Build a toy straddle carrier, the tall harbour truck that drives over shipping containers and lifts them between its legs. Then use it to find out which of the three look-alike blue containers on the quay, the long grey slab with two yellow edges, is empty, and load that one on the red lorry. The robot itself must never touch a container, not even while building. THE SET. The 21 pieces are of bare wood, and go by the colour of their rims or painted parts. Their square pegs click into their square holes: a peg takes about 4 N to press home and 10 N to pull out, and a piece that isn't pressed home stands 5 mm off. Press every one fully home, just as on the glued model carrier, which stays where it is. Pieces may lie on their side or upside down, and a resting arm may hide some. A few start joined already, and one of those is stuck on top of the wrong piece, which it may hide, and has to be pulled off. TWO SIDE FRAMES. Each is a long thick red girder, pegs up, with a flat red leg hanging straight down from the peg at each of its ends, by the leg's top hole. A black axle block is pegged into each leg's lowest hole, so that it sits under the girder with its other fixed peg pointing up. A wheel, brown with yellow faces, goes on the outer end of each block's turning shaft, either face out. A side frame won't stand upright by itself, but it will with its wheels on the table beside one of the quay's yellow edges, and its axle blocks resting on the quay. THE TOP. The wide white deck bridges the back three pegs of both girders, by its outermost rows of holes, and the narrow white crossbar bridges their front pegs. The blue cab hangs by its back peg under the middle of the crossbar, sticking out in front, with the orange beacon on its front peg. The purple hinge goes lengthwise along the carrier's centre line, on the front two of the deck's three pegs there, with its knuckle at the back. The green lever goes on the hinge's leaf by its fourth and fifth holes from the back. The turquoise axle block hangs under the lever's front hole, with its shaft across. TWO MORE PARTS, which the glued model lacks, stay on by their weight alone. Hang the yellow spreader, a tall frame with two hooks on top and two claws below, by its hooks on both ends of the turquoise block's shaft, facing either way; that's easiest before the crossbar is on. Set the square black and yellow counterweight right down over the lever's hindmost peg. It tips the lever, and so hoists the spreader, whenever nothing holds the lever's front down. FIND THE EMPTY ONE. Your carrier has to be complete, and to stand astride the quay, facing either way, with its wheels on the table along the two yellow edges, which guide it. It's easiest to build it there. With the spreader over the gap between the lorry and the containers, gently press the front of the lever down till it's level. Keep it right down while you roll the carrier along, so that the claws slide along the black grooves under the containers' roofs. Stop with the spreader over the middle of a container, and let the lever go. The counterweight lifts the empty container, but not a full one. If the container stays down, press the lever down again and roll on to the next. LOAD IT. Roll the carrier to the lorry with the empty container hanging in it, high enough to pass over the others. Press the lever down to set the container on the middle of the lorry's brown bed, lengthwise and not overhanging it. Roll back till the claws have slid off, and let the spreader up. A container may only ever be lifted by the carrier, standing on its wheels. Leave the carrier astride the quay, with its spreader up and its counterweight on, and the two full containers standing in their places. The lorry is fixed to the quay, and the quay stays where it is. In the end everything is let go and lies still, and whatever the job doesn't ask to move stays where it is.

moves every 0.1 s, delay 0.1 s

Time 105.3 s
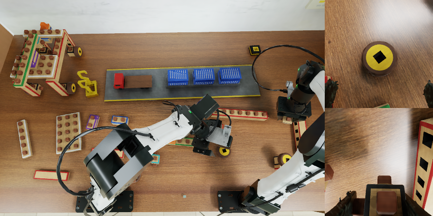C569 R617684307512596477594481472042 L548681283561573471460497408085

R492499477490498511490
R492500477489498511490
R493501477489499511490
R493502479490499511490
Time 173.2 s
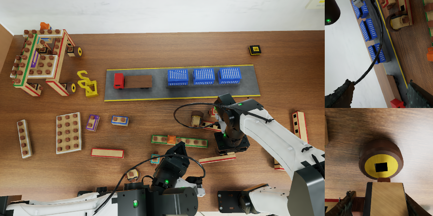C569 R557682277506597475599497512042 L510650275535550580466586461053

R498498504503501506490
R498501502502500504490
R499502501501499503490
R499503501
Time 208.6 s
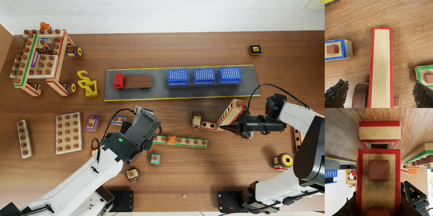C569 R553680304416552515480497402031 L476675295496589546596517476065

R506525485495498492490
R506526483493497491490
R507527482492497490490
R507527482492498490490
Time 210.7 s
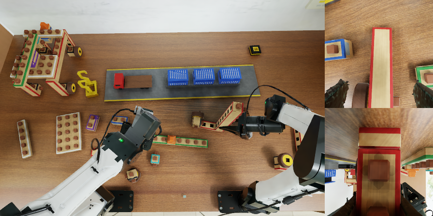C569 R553681304415551516481499402031 L476675295496589546596517476065

R500500498
R500500499
hold
R500482503503499498490 L500492500495498499473
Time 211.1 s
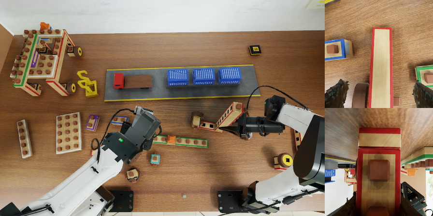C569 R553681304415550516481499402031 L476675295496589546596517476065

R499463506506498498490 L499485500490495498473
R494452506513492494490 L504476504489494495487
R490445513522487493490 L505474505489492493500
R485449511526482492490 L506474505488492491500
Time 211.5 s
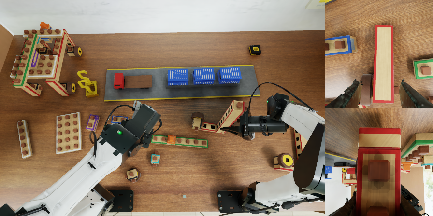C569 R552672302417554512486502401031 L476667295495593536596514477038

R483455508527480492490 L507474505488491491500
R484461507529479492490 L508477506487490490500
R485464506530479492490 L509480505487490490500
R487467506531479492490 L509484506486489490500
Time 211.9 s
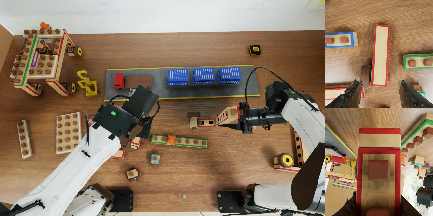C569 R547664302420559508505519402031 L477657296498597526598506483038

R489469506531479492490 L510487506486489489500
R490472507531479492490 L510490507486489489500
R491474507532479492490 L511493507486489489500
R491475507532478492490 L511495508486489490500
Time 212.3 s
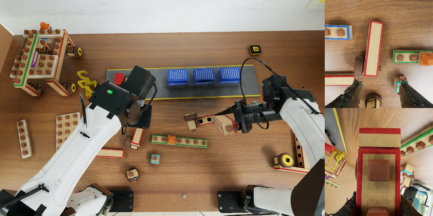C569 R545660301425565506527540412031 L479651298504599514600497492038

R492475507532478492490 L511497508485489490500
R492479506531478492490 L511500508485488490500
R492483503530478492490 L511501508486488489500
R493484504530478492490 L512502508486488489500
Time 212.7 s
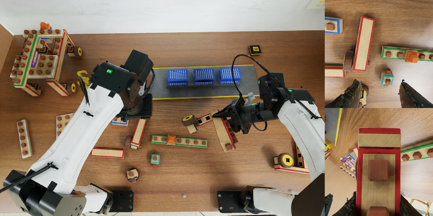C569 R543659301431572507551556434031 L482648302513599501599487504038

R493485503530479492490 L512502508485488489500
R493486503529479492490 L512504508485488489500
R493487501528479492490 L512506508485488490500
R494488500527479492490 L514509507485488490500
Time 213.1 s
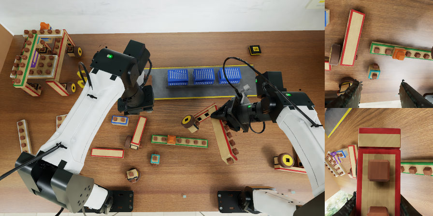C569 R542658301435575512566563458031 L484648304521598492597481514038

R494488500526479492490 L516513507486489490500
R494488500526479492490 L514518500489491492500
R493488501526479492490 L512522494492494494500
R493488501525479491490 L508516494494495496500
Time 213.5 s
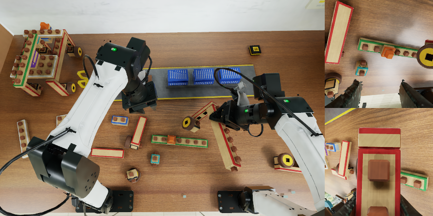C569 R541658301440578517577562486031 L488650306529595485594475523038

R493488501524480491490 L504507495496496497500
R494488501524480492490 L503502498497497498500
R495488501524481492490 L502502497497498498500
R495488501524481491490 L502502497497498498500
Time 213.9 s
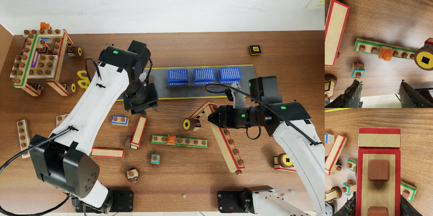C569 R540658301444580522583554513031 L489653306530594484593474525038

R494488501524481491490 L502502497497498498500
R494488501524481490490 L502502497497498498500
R494488501524481490490 L502502497498498498500
R495488502518486493490 L501502497498498499500
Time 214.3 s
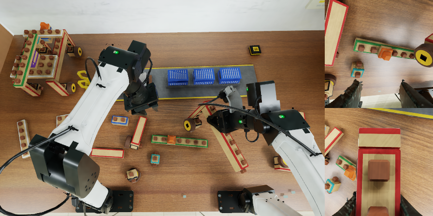C569 R539657301448580530583539540031 L490652306531594484593473525038

R497488502512490496490 L500503497
R497488502508494499490 L500502498
R496488502507496500490 L500502499
R496488502506497501490
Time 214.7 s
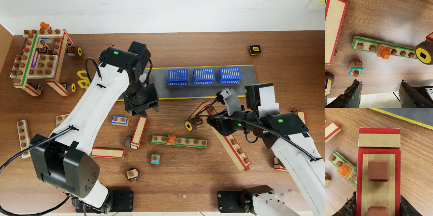C569 R540657301450581531582533547031 L490653305532593483592473527038

R496488502506497501490
R496489502505497502490
R496491501503498502490
R496493501
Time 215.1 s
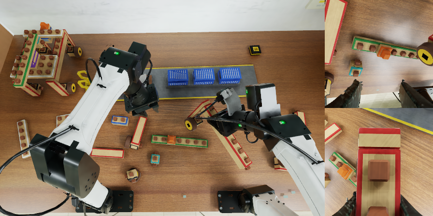C569 R539656301449580533581531549031 L490653305532593483592473527038

R497494501
R498495502
R498495502
R499496502
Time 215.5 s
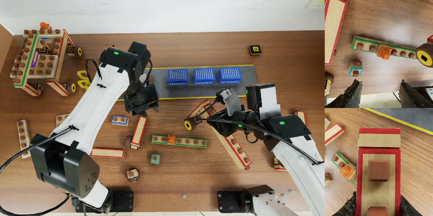C569 R539656301448579533580532550031 L490653305532593483592473527038

R500496502
R500496502
R500497502
hold
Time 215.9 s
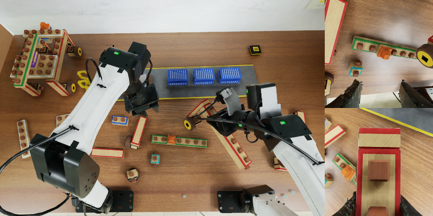C569 R538655301448578534580532551031 L490653305532593483592473527038

hold
R500500500506496496490
R498500500512491493490
R498501499517487489490
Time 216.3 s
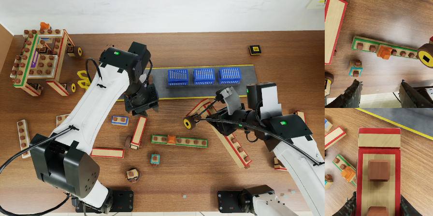C569 R538653302447577536579529554031 L490653305532593483592473527038

R501507497517485487490
R503514494516485484490
R503517495516485483490
R502516495518485482490
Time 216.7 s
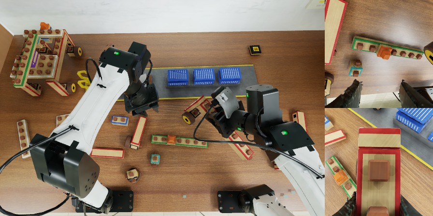C569 R536650303447572545571509570031 L490653305532593483592473527038

R503516496519485481490
R504516496519485480490
R505516496520485479490
R505516497521485478490
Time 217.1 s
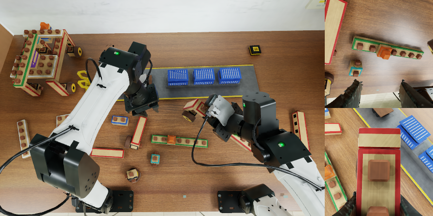C569 R534649303449568553557482580031 L490653305532593483592473527038

R504516497522486478490
R504516498524486477490
R505517498524487476490
R506517499525487474490
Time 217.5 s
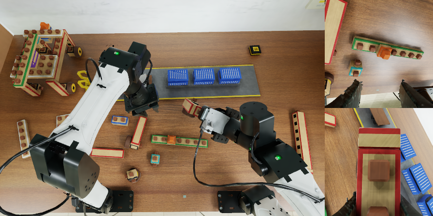C569 R532648303449558563535447577031 L490653305532593483592473527038

R505516499526488473490
R505516499528489472490
R505516500529489471490
R503518500529491471490
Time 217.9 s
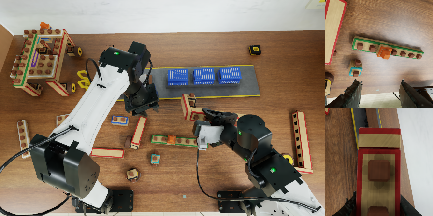C569 R530647302448545572511420558031 L490653305532593483592473527038

R500519500528492471490
R493524499524491472490
R488528499521492473490
R478531498516491477490
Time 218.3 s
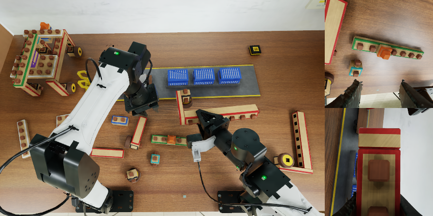C569 R525645302445532577490406532031 L490653305532593483592473527038

R472535496510491481490
R470530497505492486490
R471524498502494491490
R476517500501496494490
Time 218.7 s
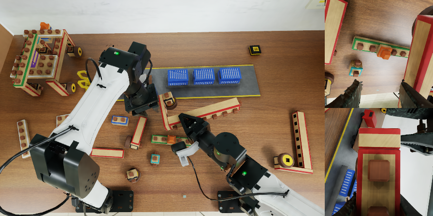C569 R512651300437530572474405517031 L490653305532593483593473527038

R478513501501497496490
R489511501500499496490
R499513501500501496490
R504511502500503496490
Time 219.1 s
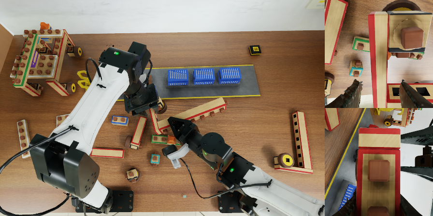C569 R505654299433532568471406515031 L490653305532593483593474527038

R504510502500503496490
R505511502500503496490
R505510502500503496490
R505511502499503496490
R505511502499503497490
R505510502499503497490
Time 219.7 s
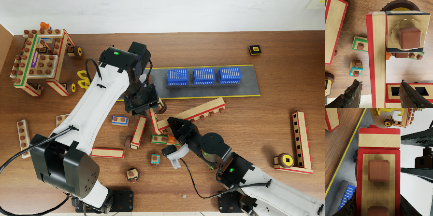C569 R505655299433532568470406515031 L490653305532593483593474527038

R504508501500503498490
R504506500
R503506500
R503505499
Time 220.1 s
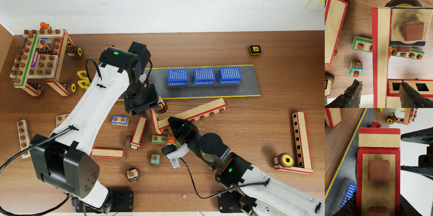C569 R506656299436533569469406515031 L490653305532593483593474527038

R501502499
hold
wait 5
L500503500
L500506501499500500500
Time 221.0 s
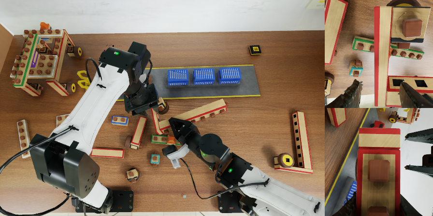C569 R506657299436534569468407516031 L490653305532593483593473527038

L499506502
L498506504499499500500
L501510503
L503515500
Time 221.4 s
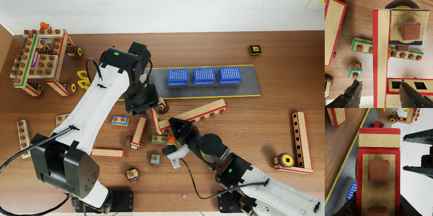C569 R506657299436534569468407516031 L490654306533593484592472527038

L504519497
L505520496
L506518496
L507517495498500501500
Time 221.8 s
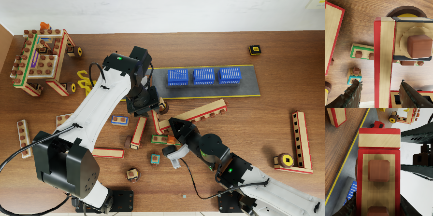C569 R506657299436534569468407516031 L491659306533593484592472527038

L507515496
L506513497499499501500
L504509498
L502506497
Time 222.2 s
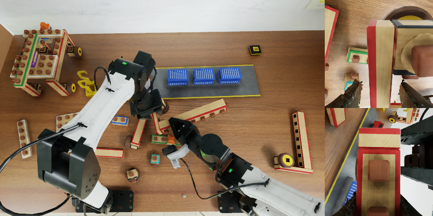C569 R506657299436533569468407516031 L493663306533593485592472526038

L501504498
L501503498
L501503498
L501502498
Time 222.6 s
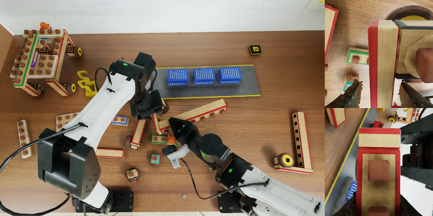C569 R506657299436533569468407516031 L493664305533593485592472527038

L501502499
hold
hold
L499502500
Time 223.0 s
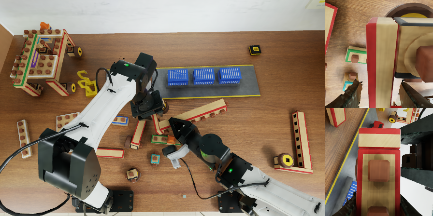C569 R506657299436533569468406516031 L493664305533593484592472527038

L499502500
L499502500
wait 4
L499501501500500500462
L500501501500500500462
L499501500500501500486
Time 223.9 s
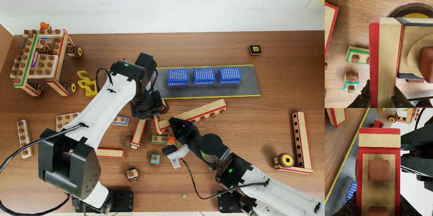C569 R506657299436533570468407516031 L493664305532593484592473528015

L500501500500500500486
L500501500500500500486
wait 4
R500500500500500500523
R500500500500500500523
R500500500500500500519
R500504499 L502497500
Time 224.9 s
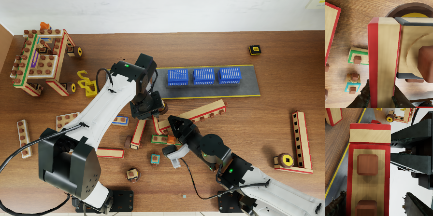C569 R506655299436531570469406514053 L492665305531594484593474527015

R500505499499500499476 L503497500
R500505500499500499476 L503497500
R500502500499500500488 L503497500
R498497501 L502497501
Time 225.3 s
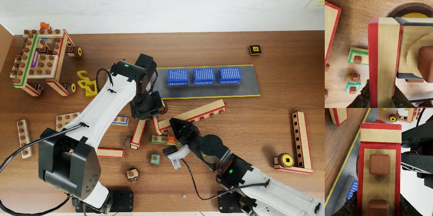C569 R507657299437534570468407516032 L492665305531594484593474528015

R498497501 L502497501
R498497501 L502497501
R498497501500499501522 L502497501
R498497501500499501522 L502497501
R499498501500500500512 L502498501
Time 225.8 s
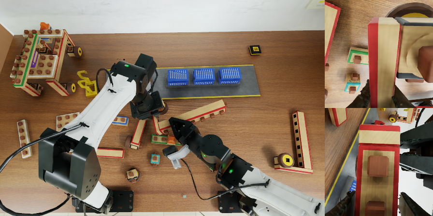C569 R506657299436533570468406515047 L493665305531594484592474528015

L501498501
R501501501 L501498501
R502502501 L500498501
R511500491 L500499502
R520498482
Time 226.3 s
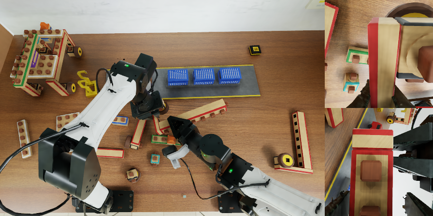C569 R506656299436533569468406515053 L493664305532593484592473528015

R525492476
R526497473
R520499479497502501500 L489492511504495499490
R514496485494503503500 L479484522507491498490
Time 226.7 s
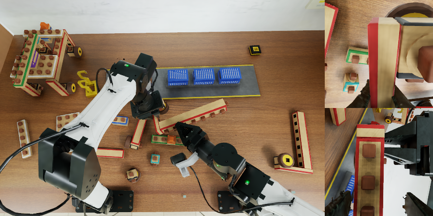C569 R512651292435532569469406514053 L493664305532593485592473528015

R506505494488504504500 L466477530510487498490
R499507501485505505500 L458472534513484498490
R495506505483506507500 L446474520512482499490
R494508505482506507500 L437476507511480500490
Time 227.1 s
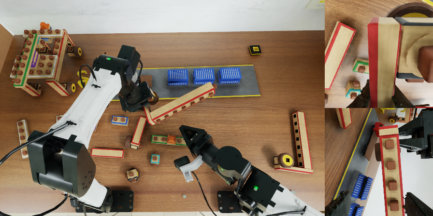C569 R514651289436537567472407524053 L483660314536593495587469539015

R494506505482507508500 L429482486508478502490
R494505505482507508500 L426490468504477503490
R494505505482507508500 L431497457501476504490
R494505505482508508500 L436500453499476504490
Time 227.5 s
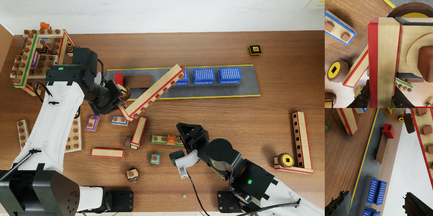C569 R512654291438545564478412541053 L460654311535593513573464558015

R494505505482508508500 L444502451498477504490
R494505505482508507500 L448504453497477503490
R494504505483508507500 L454506456497477503490
R494504505483509508500 L459507459496478503490
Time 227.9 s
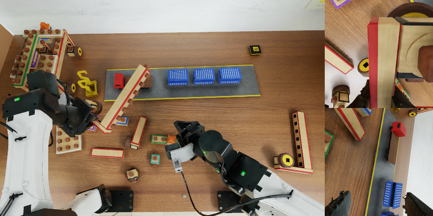C569 R510656293440554559485420558053 L441652297529593521553466578015

R494505505483509507500 L466507464496481502490
R495506504482510507500 L471507468496483502490
R494505505482510507500 L477507473497486502490
R495505505483510507500 L481507475497487502490
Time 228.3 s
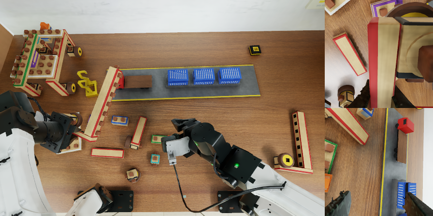C569 R507658294442560555494430571053 L430652288523594525533468589015

R495505505483510506500 L489507481497493501490
R495506504483510506500 L496507486497497501490
R494505504483511506500 L500507490
R494505504483511506500 L501507491
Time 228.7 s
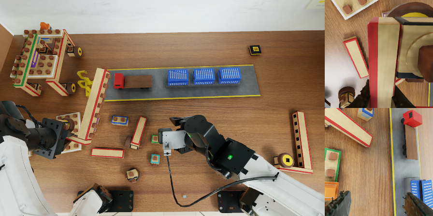C569 R505659296445567550504442581053 L426652285520594527526468591015

R494506505483511506500 L501507491
R495506505483512505500 L501507490
R495506504483512505500 L500505492
R495505504483512505500 L499503495
